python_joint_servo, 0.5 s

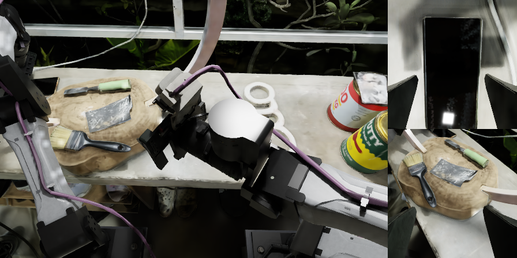R joints 56 63 32 22 0 0, 210 83 213, 55 82 -16, 83 -56 0, 86. L joints 28 157 152 -67 -37 -65, 461 567 40, -8 64 -77, 99 15 2, 87. Camera -9 0 586, 49 2 -87, 2 -100 -1
right.servo_j([0.979, 1.095, 0.557, 0.385, 0.005, 0.004])
right.gripper.move(0.086)
left.servo_j([0.497, 2.749, 2.654, -1.177, -0.644, -1.133])
left.gripper.move(0.087)

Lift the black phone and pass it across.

right.gripper.move(0.087)
left.servo_j([0.485, 2.750, 2.648, -1.162, -0.634, -1.093])
